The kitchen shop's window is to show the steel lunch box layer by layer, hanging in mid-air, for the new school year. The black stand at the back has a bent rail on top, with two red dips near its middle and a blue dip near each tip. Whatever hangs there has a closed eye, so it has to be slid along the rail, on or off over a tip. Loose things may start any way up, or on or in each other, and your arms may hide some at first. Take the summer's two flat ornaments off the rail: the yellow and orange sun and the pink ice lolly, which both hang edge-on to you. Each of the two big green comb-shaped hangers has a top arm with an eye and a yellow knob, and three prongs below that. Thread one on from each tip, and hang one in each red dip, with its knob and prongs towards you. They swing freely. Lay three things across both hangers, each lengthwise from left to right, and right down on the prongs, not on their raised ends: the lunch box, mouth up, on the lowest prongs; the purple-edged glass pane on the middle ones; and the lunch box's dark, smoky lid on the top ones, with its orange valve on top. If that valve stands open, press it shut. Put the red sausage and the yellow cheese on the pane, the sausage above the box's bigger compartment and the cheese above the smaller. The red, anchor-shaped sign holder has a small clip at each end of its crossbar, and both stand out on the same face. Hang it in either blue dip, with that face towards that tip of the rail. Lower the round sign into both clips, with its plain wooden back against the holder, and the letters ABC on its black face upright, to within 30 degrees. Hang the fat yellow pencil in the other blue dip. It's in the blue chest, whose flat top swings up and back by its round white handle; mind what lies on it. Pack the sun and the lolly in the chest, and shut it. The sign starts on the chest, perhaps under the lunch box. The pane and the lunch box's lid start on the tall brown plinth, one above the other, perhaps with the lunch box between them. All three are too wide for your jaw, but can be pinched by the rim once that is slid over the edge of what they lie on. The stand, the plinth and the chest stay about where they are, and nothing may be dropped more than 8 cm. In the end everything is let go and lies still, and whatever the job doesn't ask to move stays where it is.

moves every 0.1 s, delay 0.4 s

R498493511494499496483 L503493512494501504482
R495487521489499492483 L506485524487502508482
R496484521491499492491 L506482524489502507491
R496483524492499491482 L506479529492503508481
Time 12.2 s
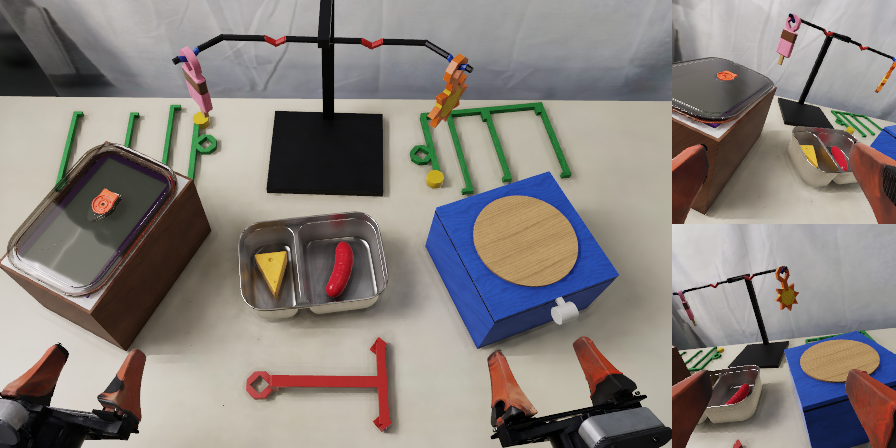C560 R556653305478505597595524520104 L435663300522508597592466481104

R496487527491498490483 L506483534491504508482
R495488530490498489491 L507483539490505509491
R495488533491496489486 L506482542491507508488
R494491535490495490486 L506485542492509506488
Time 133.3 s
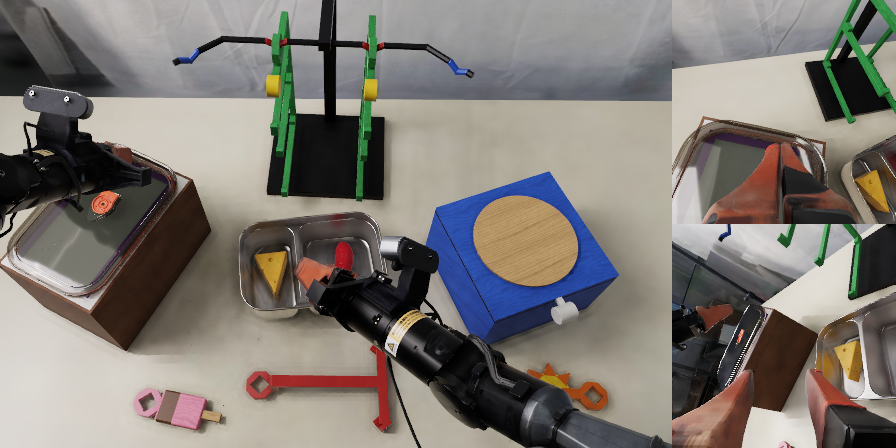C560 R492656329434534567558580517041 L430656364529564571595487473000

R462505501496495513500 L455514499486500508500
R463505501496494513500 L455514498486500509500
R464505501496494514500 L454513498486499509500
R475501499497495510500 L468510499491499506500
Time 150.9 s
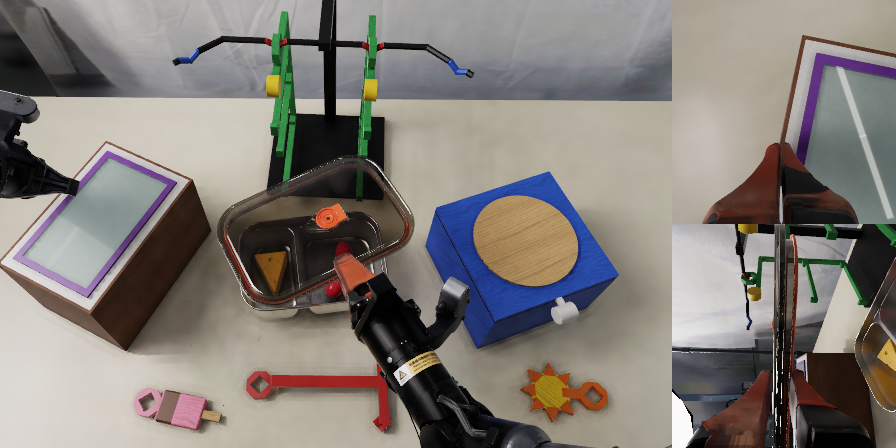C560 R505651330451509587505600493014 L402665361512588545597499476000

R513490503503505502490
R509490503503504502490
R506492503503503501490
R505492503503502501490
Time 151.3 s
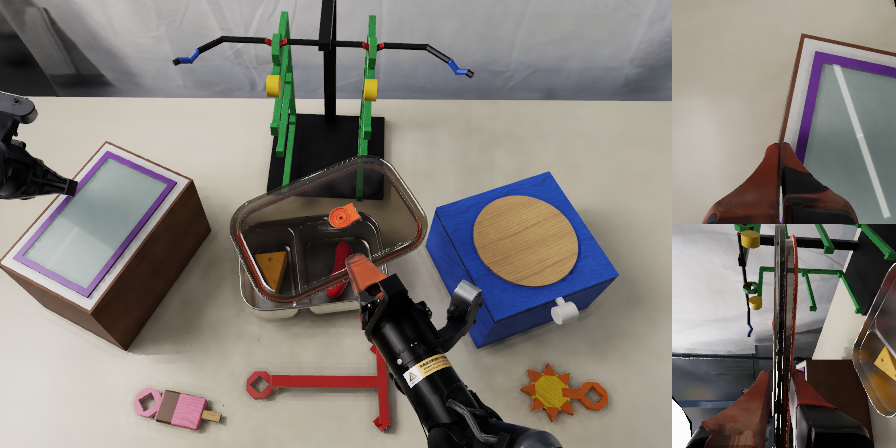C560 R508651330454509588505600493014 L402665360514588545597497476000

R504492503503502502490
R504492503503502502490
R503493502502501502490
R502495502
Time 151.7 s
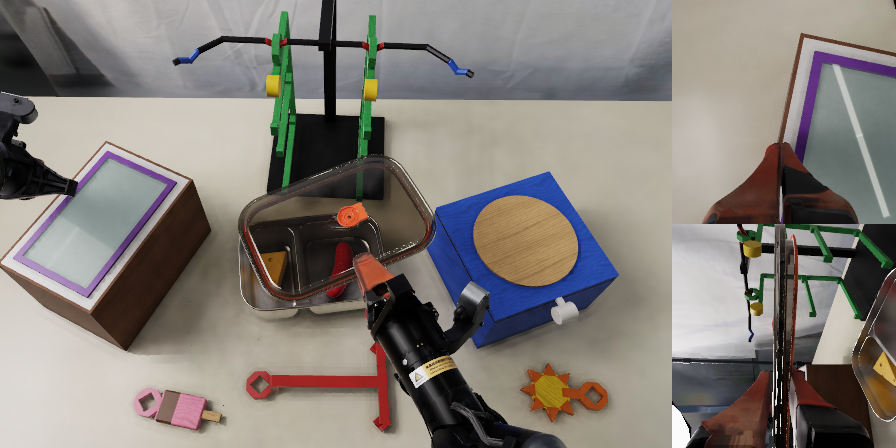C560 R510650330456509589505600493014 L402665360514588545597497476000

R502497502
R501498501
hold
hold
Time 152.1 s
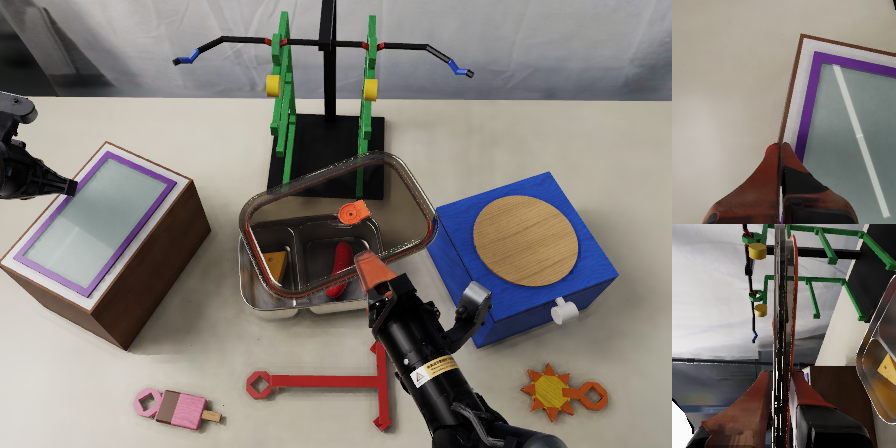C560 R510649331456507590504600494014 L402665360514588545597497476000

hold
hold
hold
R498498503502502502490
R496497506503504503490
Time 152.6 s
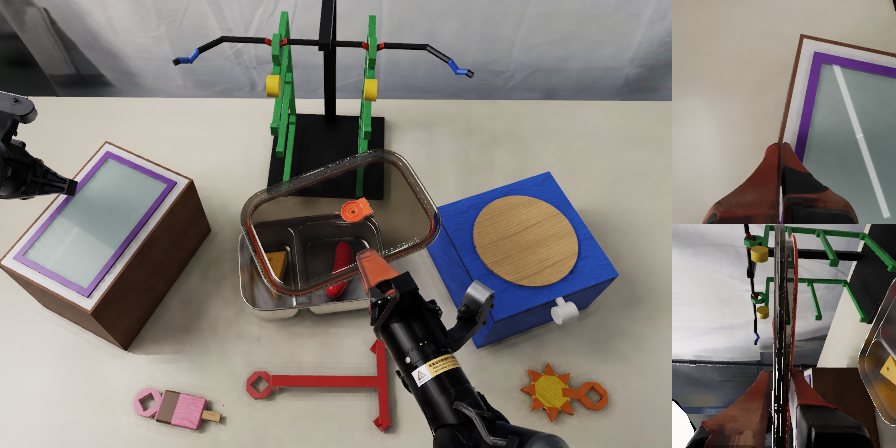C560 R511648331457506590503600494014 L402665360514588545597497476000

R495497512502505502490
R495500517501506500490
R494503518500506499490
R495504518499506498490
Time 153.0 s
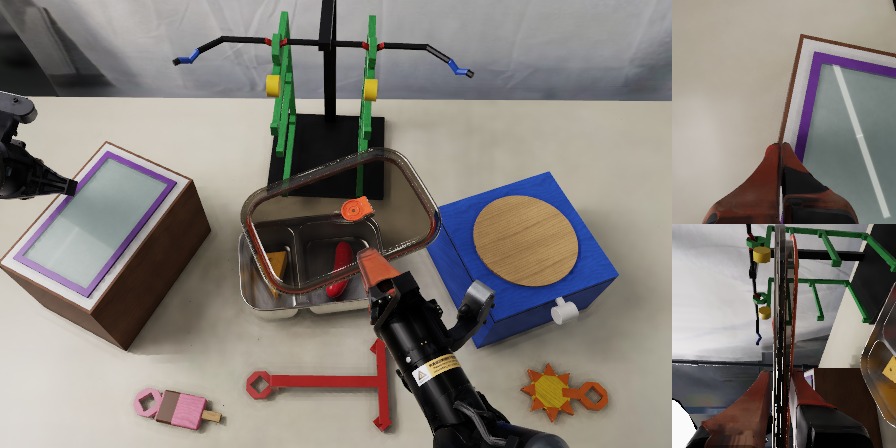C560 R511647331458505590502600496014 L402665360514588545597497476000

R495506518498505498490
R493508518497505498490
R493510518497504498490
R493510518497504498490
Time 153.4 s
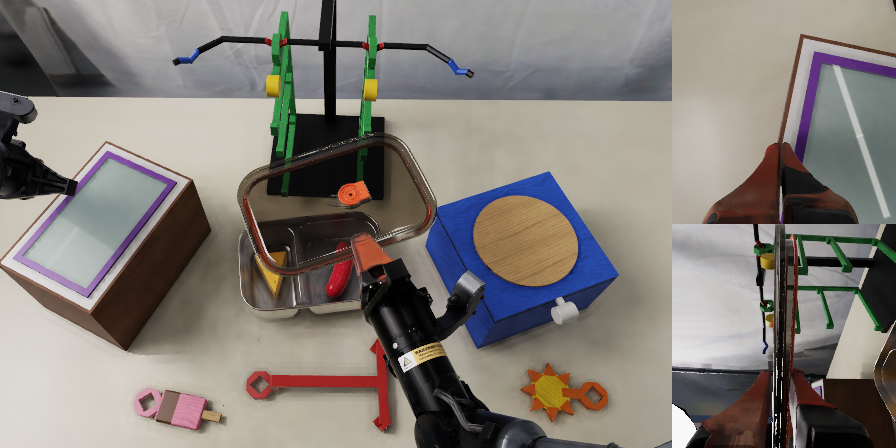C560 R509646336462502593500600498014 L402665360514588545597497476000

R494509518497505498490
R493507517498505498490
R493507519498505498490
R493508521497505498490
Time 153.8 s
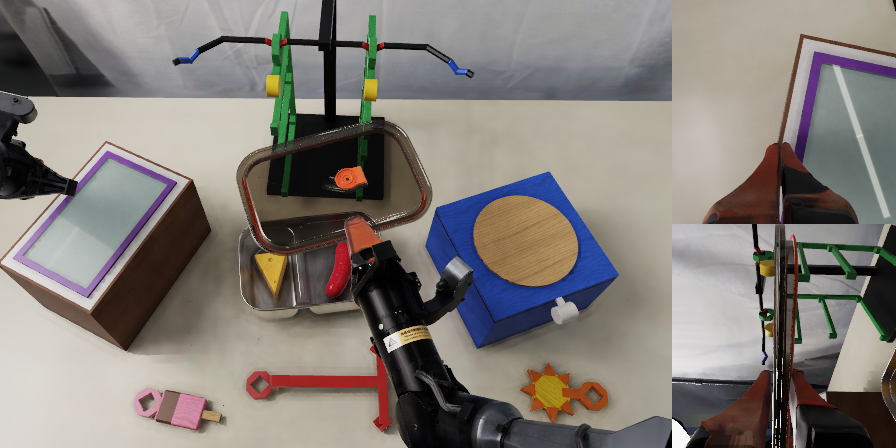C560 R508646341467502594500600498014 L402665360514588545597497476000

R493508523497506498490
R493508524497506498490
R493508524497507498490
R493507525498507499490
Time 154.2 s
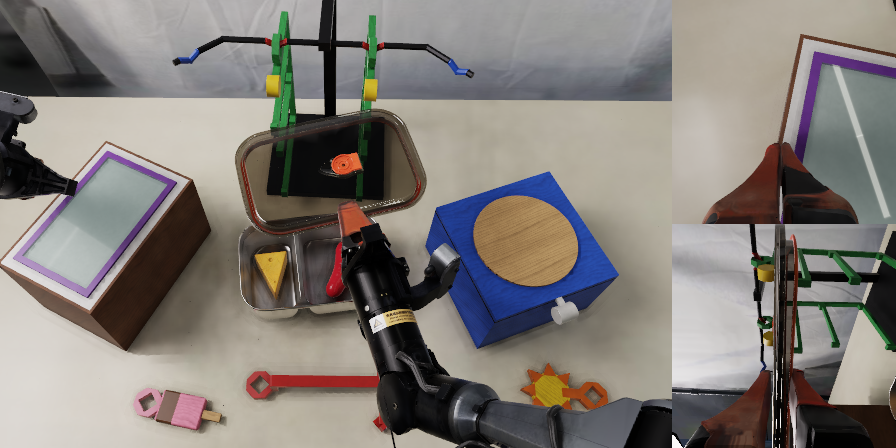C560 R506646347472502596500600498014 L402665360514588545597497476000

R493508525498506499490
R494508525498506499490
R494507525497506498490
R494506525497506498490
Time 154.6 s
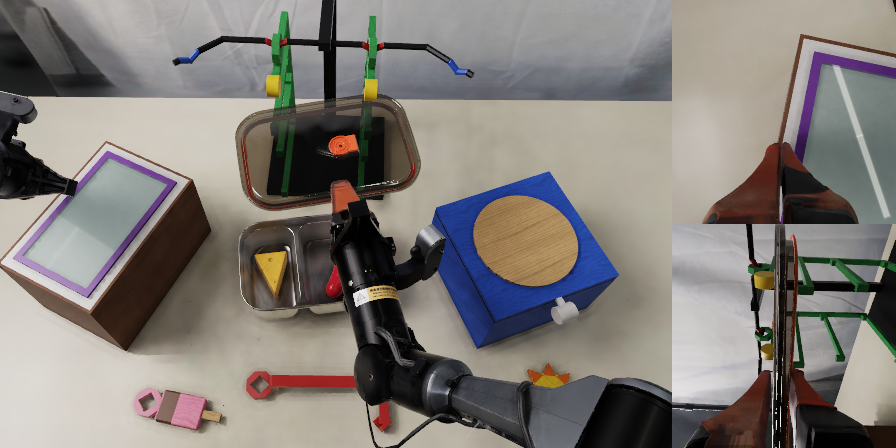C560 R504646354478502598500600498014 L402665360514588545597497476000

R494507524497506498490
R494508524497506499490
R494508524497506499490
R494508525497506499490
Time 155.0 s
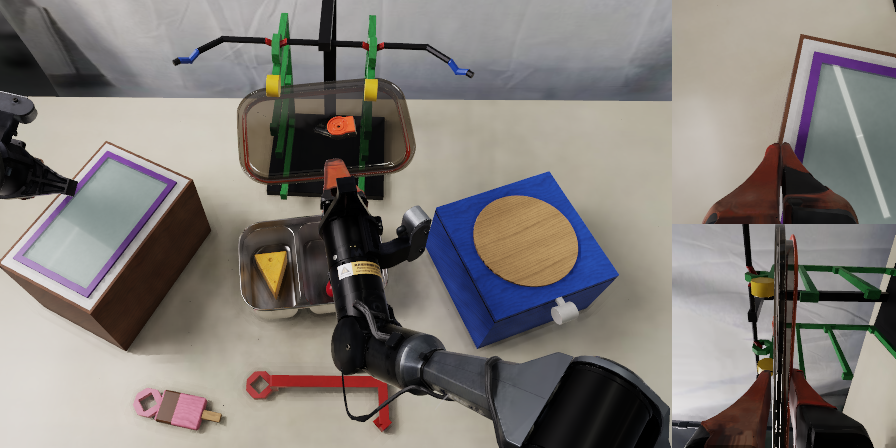C560 R503646362485502599499600498014 L402665360514588545597497476000

R494508525497506499490
R494508525498505499490
R495508524498505498490
R495508524497505498490
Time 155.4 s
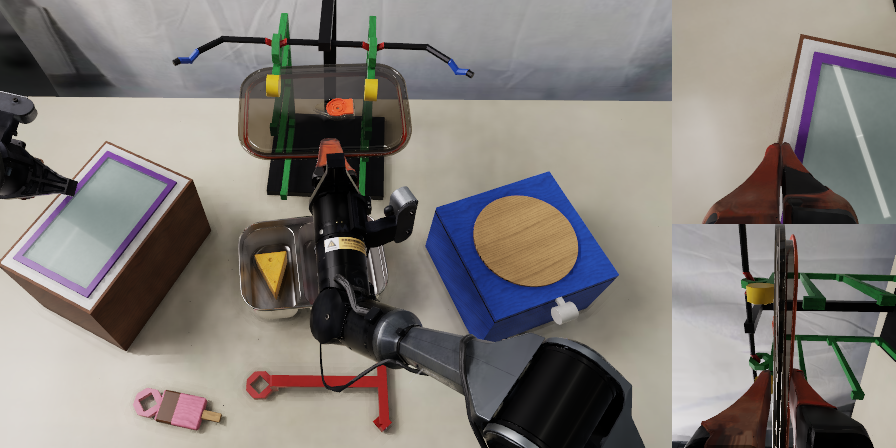C560 R501646371494502600499600498014 L402665360514588545597497476000

R494507524497505499490
R494507522497505499490
R495508517497503499490
R495508514497502499490
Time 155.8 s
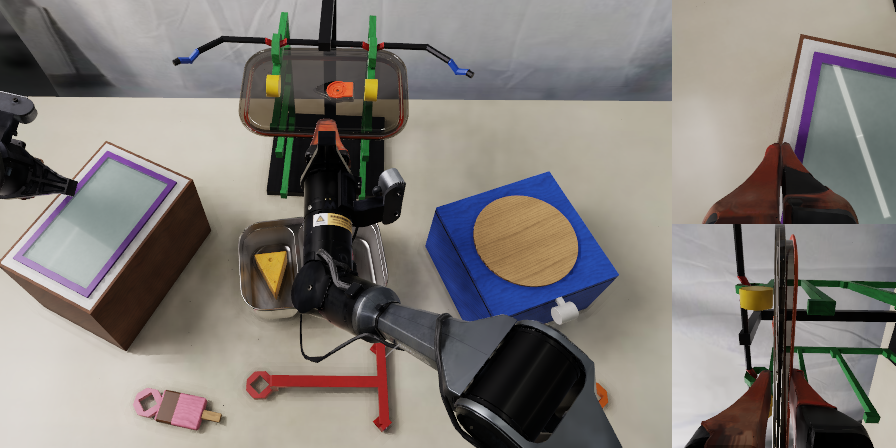C560 R501646378500502600499600498014 L402665360514588545597497476000

R495508513497501499490
R495508512497501499490
R495508511
R495508510498500499490
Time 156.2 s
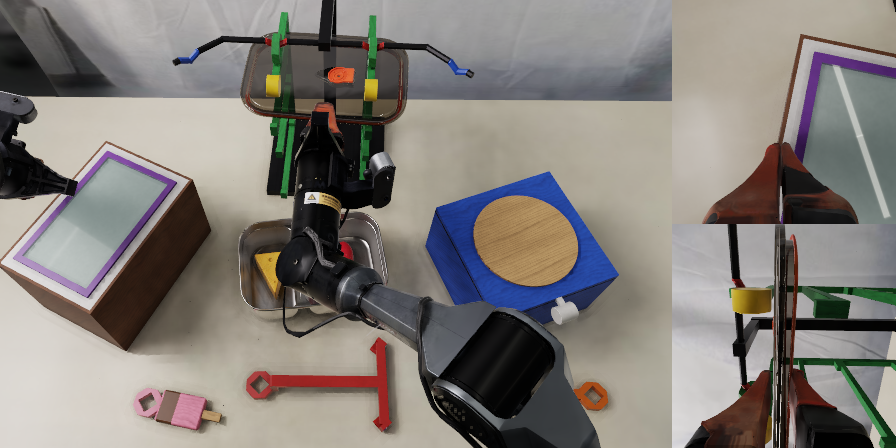C560 R500646384506502600499600498014 L402665360514588545597497476000

R494508507
R495508505
R496507501
R497505499
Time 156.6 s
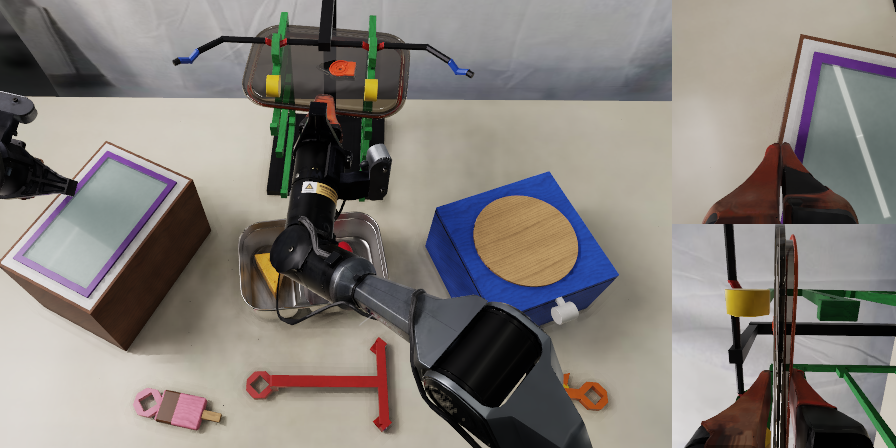C560 R500646388509502600498600498014 L402665360514588545597497476000

R497505499
R497505499
R496505499
R496505499
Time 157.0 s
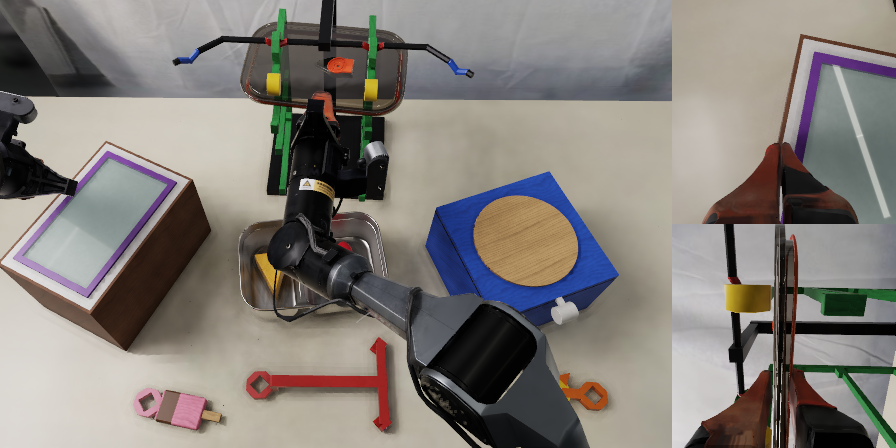C560 R500646388509502600498600499014 L402665360514588545597497476000

R496505499
R496505499
R496504499
R497504500
R497503500
R498502500
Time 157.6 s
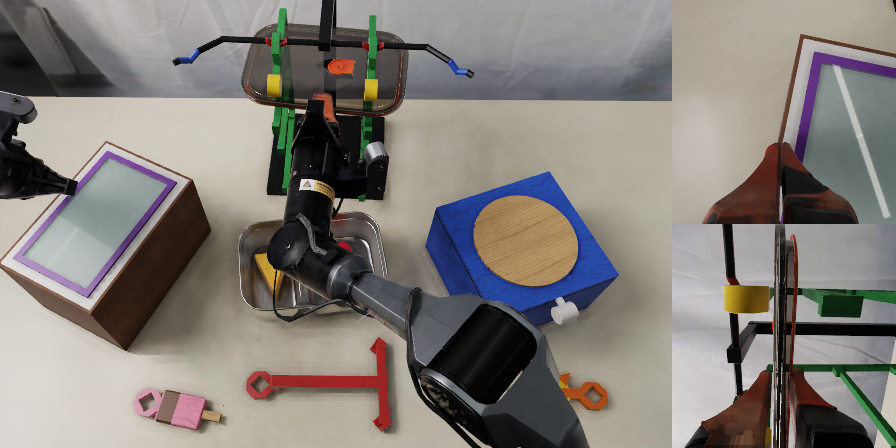C560 R500646388510502599499600498014 L402665360514588545597497476000

hold
hold
hold
R499501499501502500490
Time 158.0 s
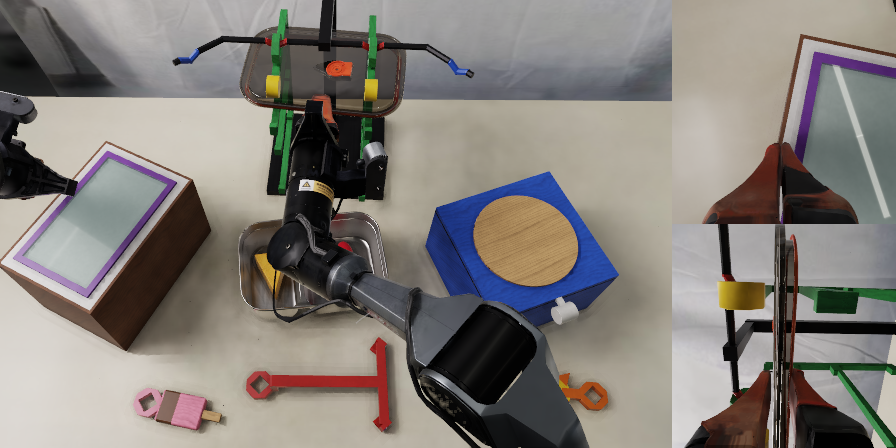C560 R499647388509504600499600496014 L402665360514588545597497476000

R498502498501503501490
R499506498501503500490
R500509499
R502506500
R502506500
R502506500
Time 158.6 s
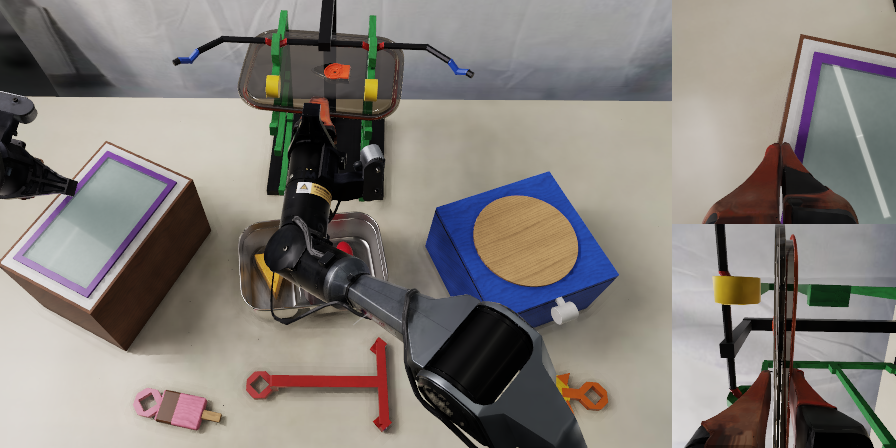C560 R498648388509504599499600496014 L402665360514588545597497476000

R502507500
R501509500
R502504500501500500526
R502502500500500501526
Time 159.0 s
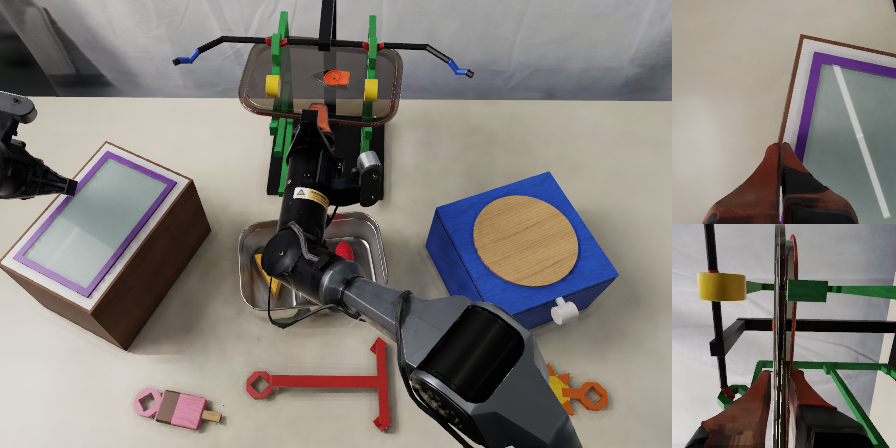C560 R498650388510504599499600496014 L402665360514588545597497476000

R502502500500500501520
hold
hold
hold
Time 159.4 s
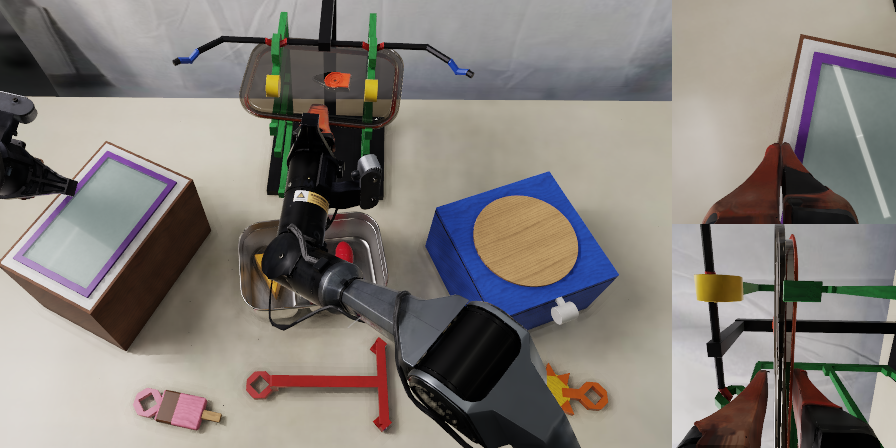C560 R498651387511503599499600497027 L402665360514588545597497476000

hold
hold
hold
hold
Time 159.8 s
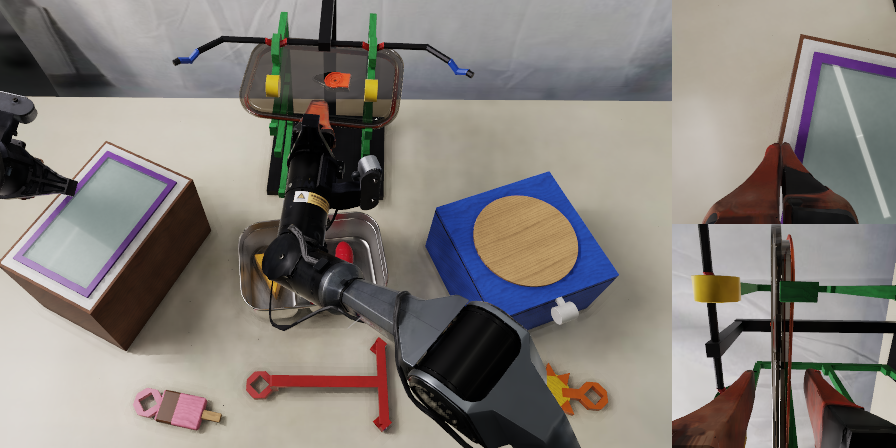C560 R499652387511503599499600497039 L402665360514588545597497476000

hold
hold
hold
hold
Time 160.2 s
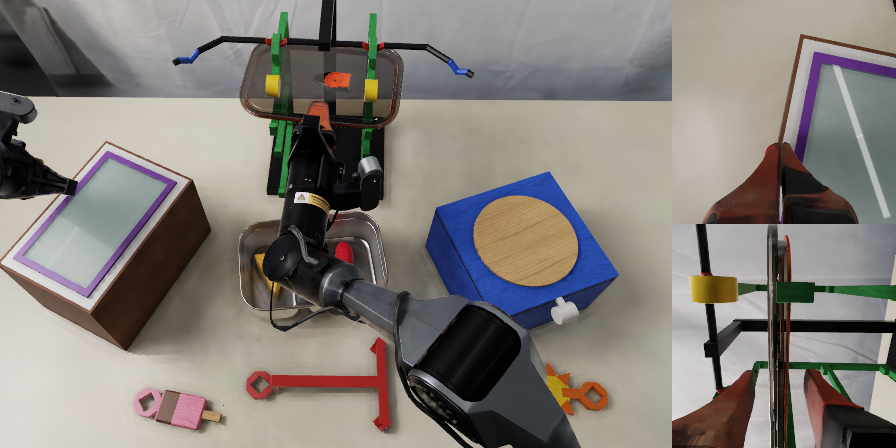C560 R499652387511503599498600497039 L402665360514588545597497476000

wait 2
R500494501
R501490503500500501500
R501491502500500501461
R500494502500500501461
R498497501500500501476
R498498501500500501487
R498498501500500501487
R498497501500500501487
R498495501
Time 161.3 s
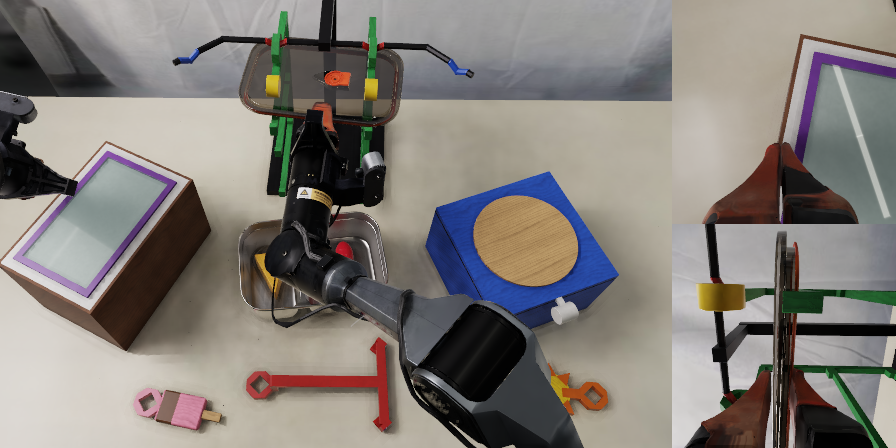C560 R500650388511503599498600497014 L402665360514588545597497476000

R499492500
R500495500500498500490
R501497500500496499490
R503497500500495499490
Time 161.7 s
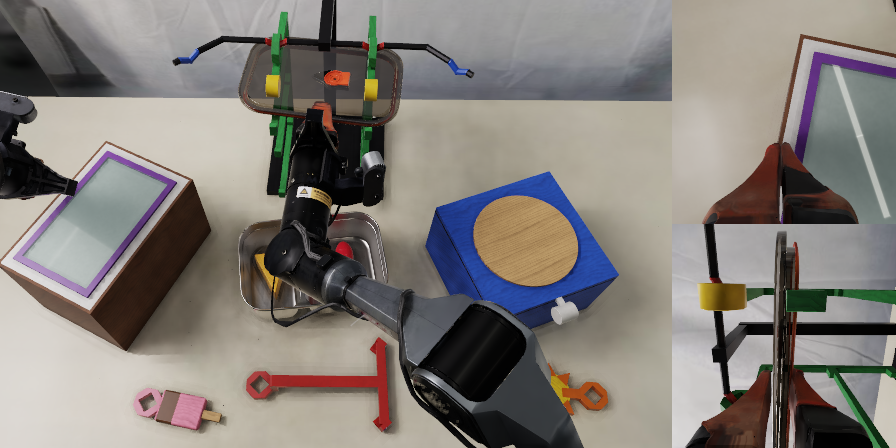C560 R499650388511503599497600497014 L402665360514588545597497476000

R504496501501494500490
R502497500501496500490
R500499499
R499499498
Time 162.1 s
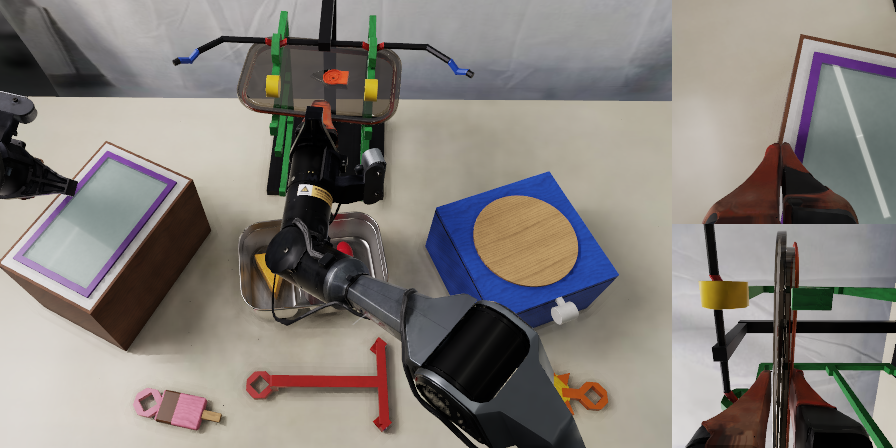C560 R499650388509504599498600496014 L402665360514588545597497476000

R499498498
R499498498
R499497498
R499498498
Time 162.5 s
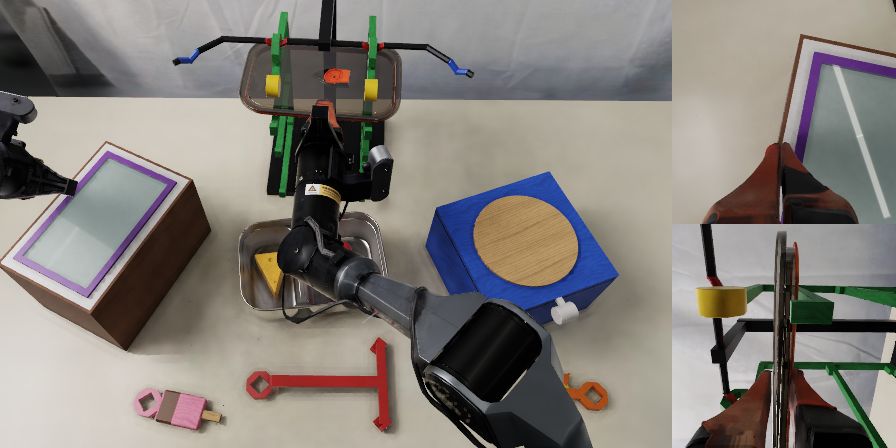C560 R500650389506504600498600496014 L402665360514588545597497476000

R499498498
R499497498
R499497499
R499497499
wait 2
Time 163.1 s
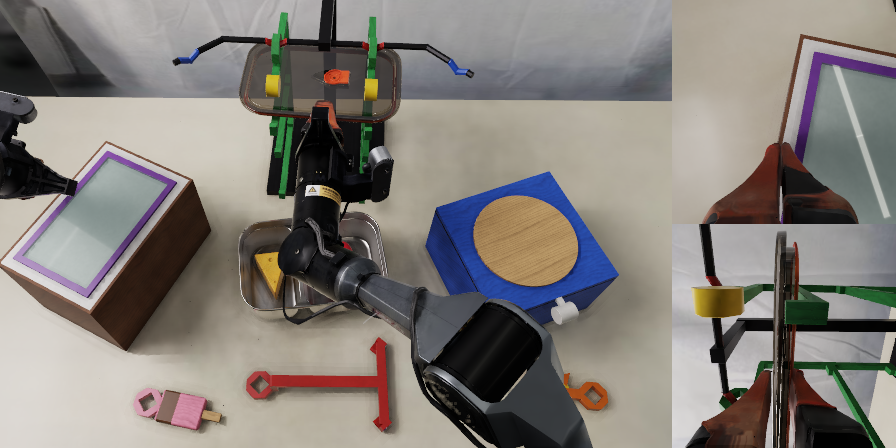C560 R500650388505504600498600496014 L402665360514588545597497476000

hold
hold
hold
hold
